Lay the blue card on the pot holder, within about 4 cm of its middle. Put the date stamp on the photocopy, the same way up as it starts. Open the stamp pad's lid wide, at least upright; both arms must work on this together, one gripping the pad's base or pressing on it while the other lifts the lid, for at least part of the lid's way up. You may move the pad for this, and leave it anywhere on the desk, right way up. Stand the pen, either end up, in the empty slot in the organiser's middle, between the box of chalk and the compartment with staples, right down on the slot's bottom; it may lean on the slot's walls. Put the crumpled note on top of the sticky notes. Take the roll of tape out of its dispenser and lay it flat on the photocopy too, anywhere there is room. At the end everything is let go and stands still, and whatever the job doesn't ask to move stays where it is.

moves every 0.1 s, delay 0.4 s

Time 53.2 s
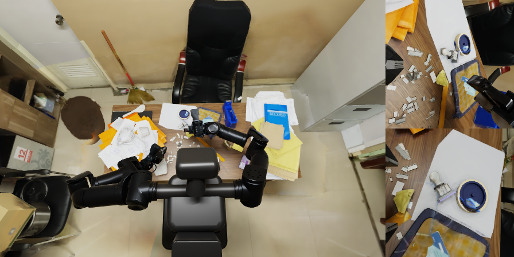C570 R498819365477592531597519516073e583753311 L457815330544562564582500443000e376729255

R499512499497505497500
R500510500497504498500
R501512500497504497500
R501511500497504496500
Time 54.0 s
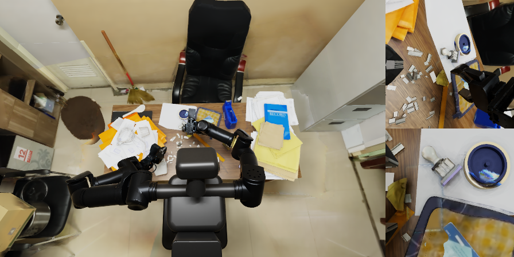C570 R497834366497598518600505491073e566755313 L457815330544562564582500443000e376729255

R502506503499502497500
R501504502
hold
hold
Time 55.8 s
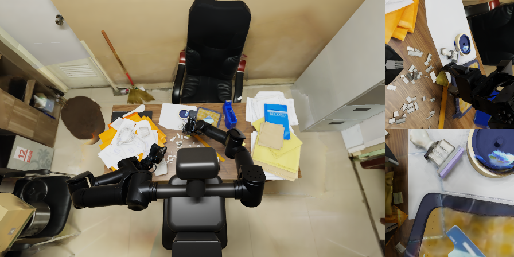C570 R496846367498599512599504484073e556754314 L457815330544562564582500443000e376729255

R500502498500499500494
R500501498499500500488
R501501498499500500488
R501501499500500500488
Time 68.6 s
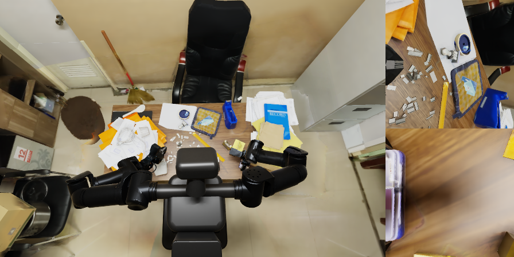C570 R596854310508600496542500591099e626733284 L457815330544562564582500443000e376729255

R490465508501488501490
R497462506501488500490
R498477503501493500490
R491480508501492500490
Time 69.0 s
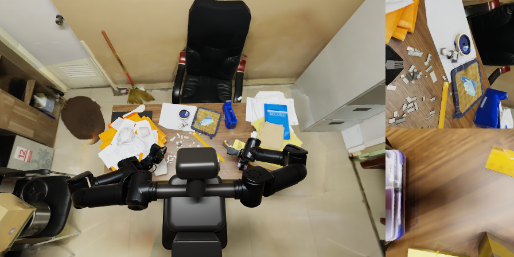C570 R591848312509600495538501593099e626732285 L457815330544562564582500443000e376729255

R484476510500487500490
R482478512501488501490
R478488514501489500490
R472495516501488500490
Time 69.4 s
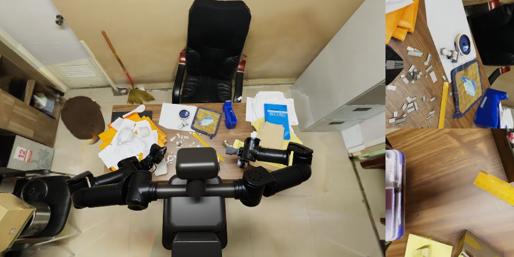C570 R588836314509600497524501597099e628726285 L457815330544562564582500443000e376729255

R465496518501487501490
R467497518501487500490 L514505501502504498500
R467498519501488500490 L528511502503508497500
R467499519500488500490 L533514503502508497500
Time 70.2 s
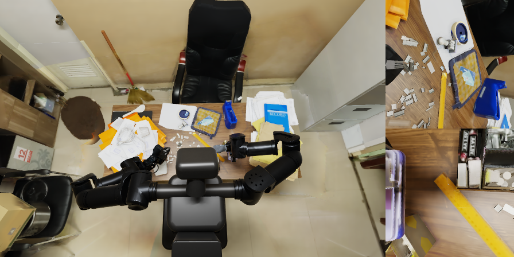C570 R567829325509600500489501599099e618727301 L464818330551560562577500437000e379736253

R478499512500492500490 L520508503501506498500
R480498513501492500490 L521508504501506498500
R474499515501490500490 L528511504503508498500
R466499519501488500490 L534513504503509497500
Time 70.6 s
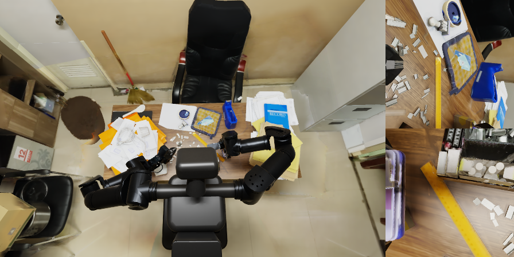C570 R557829330509600501476501597099e611728309 L474822330560555558570499429000e384745252

R479499514501492500490 L521508503502505498500
R480498514501492500490 L520507504502505498500e516516502
R474499515500490500490 L528510503502509497500
R466498519501488500490 L533512505502509496500
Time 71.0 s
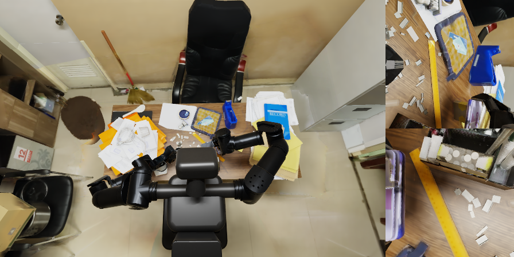C570 R547829336508600503463501593099e603727316 L485827331568552552561500421000e391754254

R480499513501492500490 L520508505502505498500
R483508512501491500490 L507502503
R481519513500487499490
R482517511500488499490
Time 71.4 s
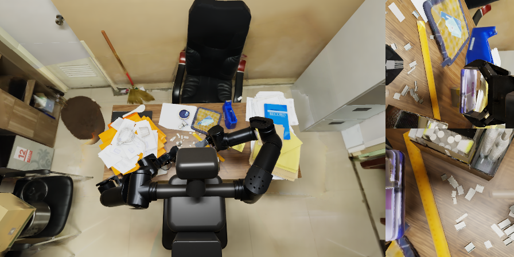C570 R536829341507600504451500587099e594726322 L495831331575548545552500415000e397761255

R491523505500491499490
R495531503500491500490
R498534500500491499490
R500520499500496499490
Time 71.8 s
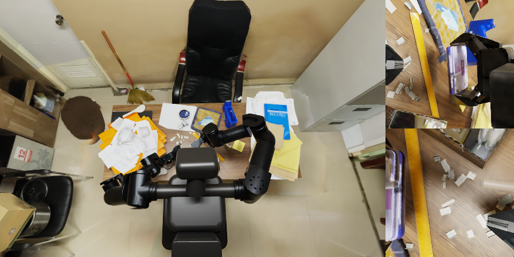C570 R528833347506600505438500578099e586727325 L498832332577547544550500413000e401763257

R500516498e498514495
R499517500e498515494
R500518497
R499511499
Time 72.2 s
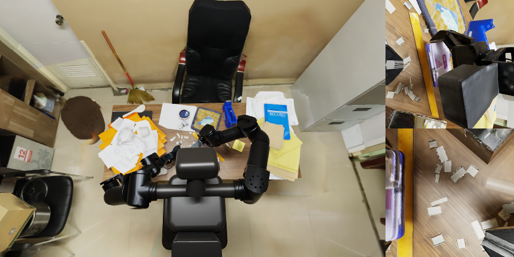C570 R526844348506600507429500570099e580732325 L499832332577547544550500413000e401763257

R499508500
R499508500
R499506500
R499502500500499500514
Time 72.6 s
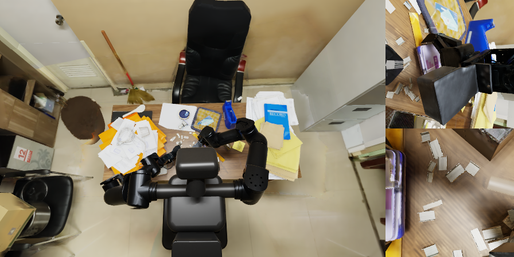C570 R526850348507600506429500570099e579736323 L499832332577547544550500413000e401764257

R499500500500499500508
R499500500500500500506
hold
hold
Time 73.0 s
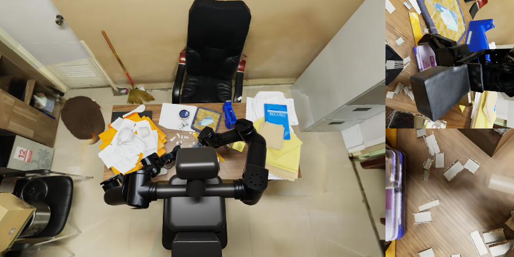C570 R526853348506600506429500570099e578738323 L499832332577547544550500413000e401764257

hold
hold
R498498499499500502500
R497497497497500503500
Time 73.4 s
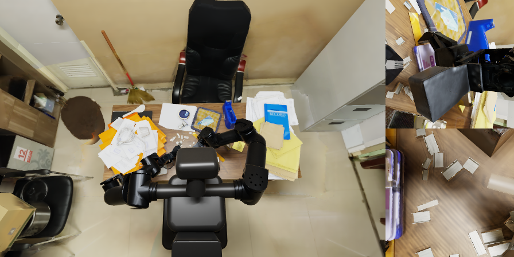C570 R525853348506600506428500570106e578738323 L499832332577547544550500413000e401764257

R497496496497500503500
R496495497497500503500
R496496496496500503500
R498497499498500502500e507502497
R500498501e506503497
R500500498
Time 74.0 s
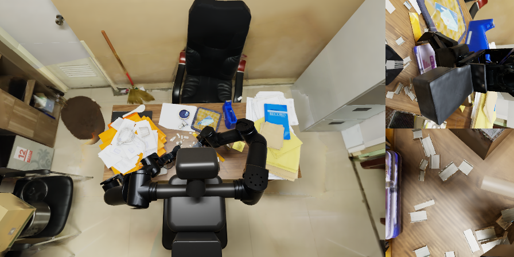C570 R524852346503600503428500569106e579738323 L499832332577547544550500413000e401764257

R500500498
hold
hold
R501502499500501500500
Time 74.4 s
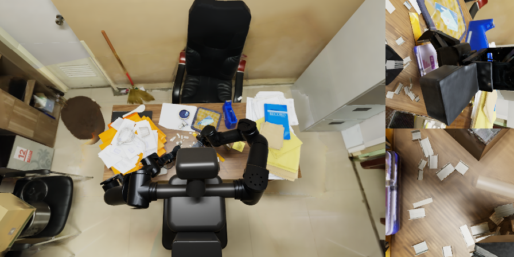C570 R523851346500600501428500569106e580738322 L499832332577547544550500413000e401764257

R502503499500502500500
R502503500500502500488
R501501501500501500488
R501500501500500500491
hold
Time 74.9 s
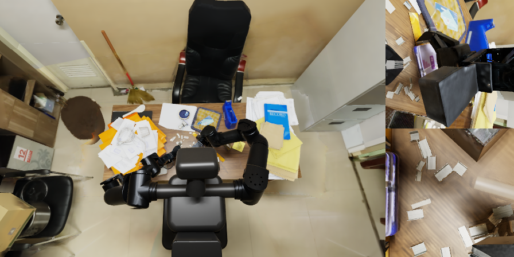C570 R523852345500600500428500570106e581738322 L499832332577547544550500413000e401764257

hold
hold
R500498501496500504506
R499495500493500508500
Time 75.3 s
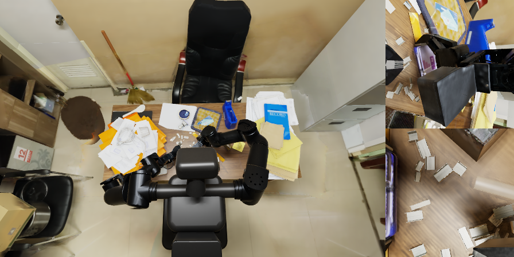C570 R523852345500600500429500570099e581739322 L499832332577547544550500413000e401764257

R501493502492501508500
R501493502492501508500
R501492503490501510500
R501492503489501511500
R503493504489501511500 L509503505
R502493502488501511500 L517506510
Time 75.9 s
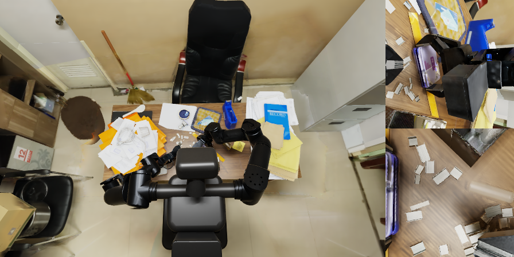C570 R523850344490599489429500570099e585738321 L499832332577547544550500413000e401764257

R503493503489501511500 L522507512
R502493503489501511500 L521508512
R501495502489501510500 L519507511
R500497502491500508500 L516506510
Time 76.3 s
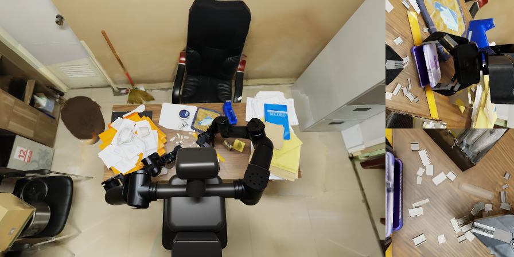C570 R522846344473592473429500570099e587739319 L501833333577547544550500413000e403765258

R499498501493500506500 L512505508
R498499500496501504500 L507503504
R498501499 L505503503
R498501498 L506503504
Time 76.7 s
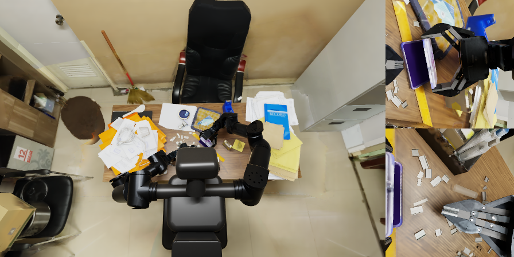C570 R524843345459582459429500570099e584743318 L509836337577547544550500413000e410770262

R498500499 L506503504
R498500499 L505502504
R498500499 L505503503
R498500499 L506502503
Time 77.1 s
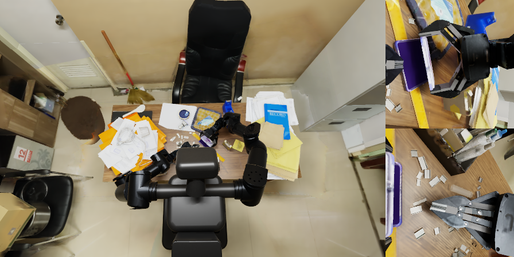C570 R524843345455578456430500571099e580747317 L513837339577547544550500413000e414771263

L505502503
L502502502
L500501500
hold
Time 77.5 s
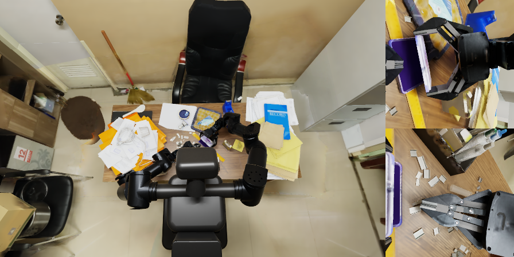C570 R523843345455578455430500571099e580747317 L515838341577547544550500413000e416773265

hold
hold
L508504505
L516508509
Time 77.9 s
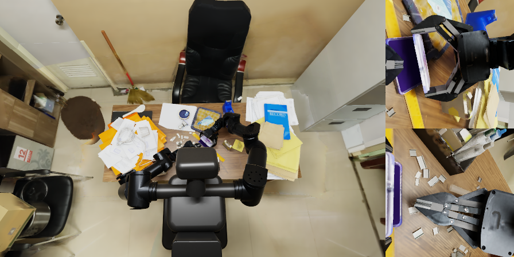C570 R523843345455577455430500571099e580747317 L516838341577547544550500413000e418773266

L513505507
L510504507
L510506507
L512504507
L507503505
R498501499503500497500 L504504503
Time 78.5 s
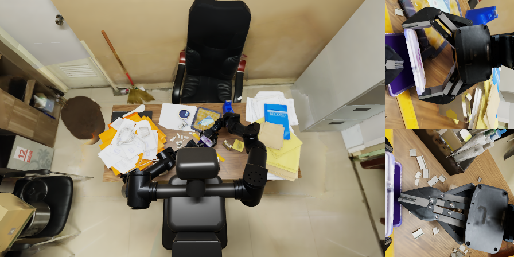C570 R523843345455577455429500571099e580747317 L521841344577547544550500413000e422775268

R497503497506499495500 L503506502
R499500498504499497500 L502505501
R501501498 L501504501
R501504497501500499500 L500506500
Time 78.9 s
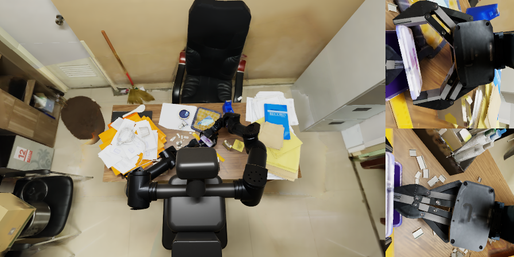C570 R523843345456578456430500571099e580747317 L524843346577547544550500413000e426776270

R501504497 L500506500
R500505496500499499514 L499505500
R498507494499499499507 L498505499
R499505495499500499494 L498505498
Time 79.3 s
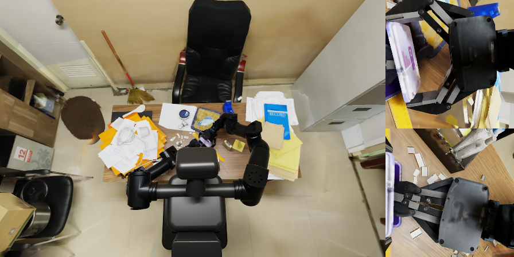C570 R522844344459582460429499571099e583744318 L525844346577546544550500413000e428776270

R501502498500500499491 L498505498
R502501500500500500492 L498505499
R503501500 L498505499
R503501500 L497504498
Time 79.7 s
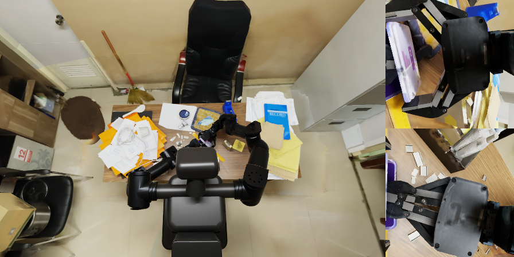C570 R521845343459582459429500571103e583745317 L526844347577546544549500413000e429776271

R502501500 L497504498
R502501500500500499506 L497505498
L497504498
L497504499
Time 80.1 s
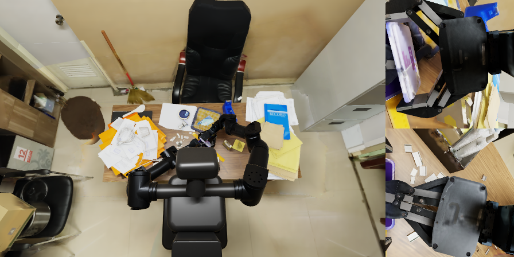C570 R521845343459582459429500571099e583745317 L526844347577545544549500413000e429776271

L497504499
L497504498
L497504498
L497504499
L497504499
L497504499
L497504499
L497504499
L497504499
L497504499
R501498502 L497504499
R502495504 L497504499
R503493505 L497504499
R504493507 L497504499
R504493507 L497504499
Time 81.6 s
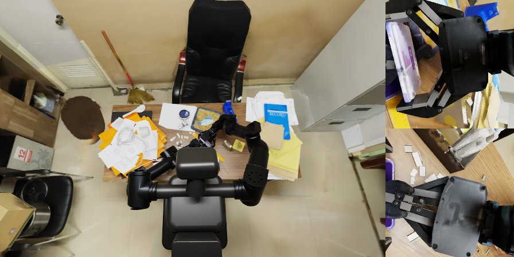C570 R521845343459582459429500571099e583745317 L526844347577545544549500413000e429776271

R504493508 L497504499
R504493509 L497504499
R503493509 L496504499
R504494510 L496504499
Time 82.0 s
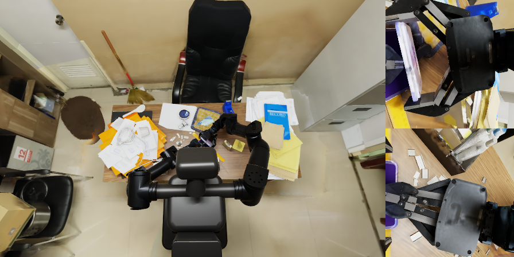C570 R523844344460582459429501570099e584744318 L526844347578545544549500413000e429776271

R504494510 L497504499
R504495511 L497504499
R504495511 L496504499
R503496510 L496504499
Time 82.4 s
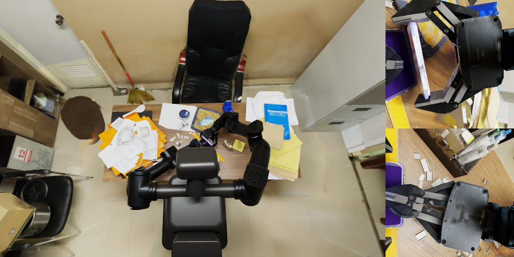C570 R525842345461582458429501570099e584743318 L526844347578545544549500413000e429776271

R502496510 L497504499
R502496510 L497504499
R500497510 L497504499
R499498509 L497504499
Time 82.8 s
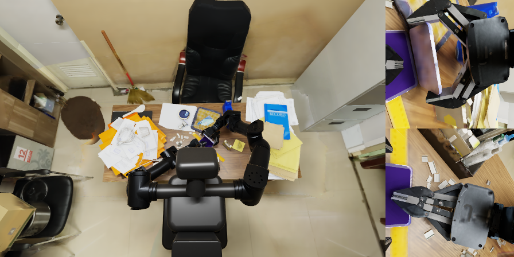C570 R528841348461582458429501570099e584743318 L526844347578545544549500413000e429776271

R500499509 L497504499
R498498508 L497504499
R497498507 L497504499
R497499508 L497504498
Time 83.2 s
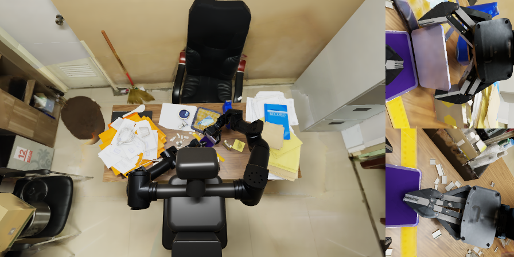C570 R531840350461582458428502570099e583743318 L526844347577545544549500413000e429776271

R497499508 L497504498
R498500508 L497504498
R498500508 L497504498
R497500508 L497504498
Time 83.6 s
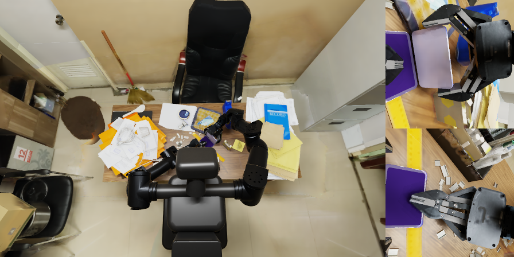C570 R533841352462582458428502569099e581744318 L526844347577545544550500413000e429776271

R495499506 L498504498
R494498504 L498504498
R493498504 L498504497
R493498504 L498504497
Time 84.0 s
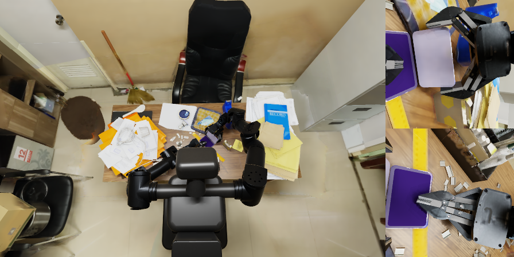C570 R534841354462582458428502569099e577746318 L526844347577545544550500413000e429776271

R493497503 L498504498
R493497503 L498504497
R494498503 L498504497
R494498503 L498504497
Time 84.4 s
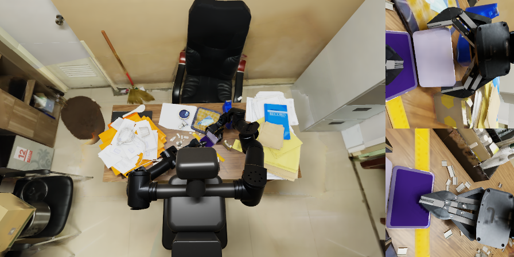C570 R535842354462582458428502570099e575747318 L526844347577545544550500413000e429776271

R495498502 L498504497
R496498501 L498504497
R497499500 L498504497
L498504497
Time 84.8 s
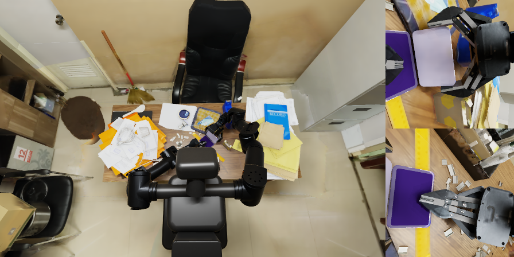C570 R534842354461582459429502570099e575747318 L526844347577545545550500413000e429776271

L498504497
L498504497
R501500501500500500514 L498504497
R501500500500500500507 L499504497
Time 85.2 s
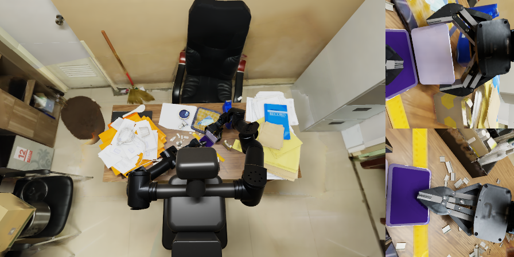C570 R533841355460582459429500570099e575747318 L526844347577545545550500413000e429776271

R500500499500500500506e503499500 L499504497
R502501498 L498504497
R504501500 L498504497
R502501500 L499504497
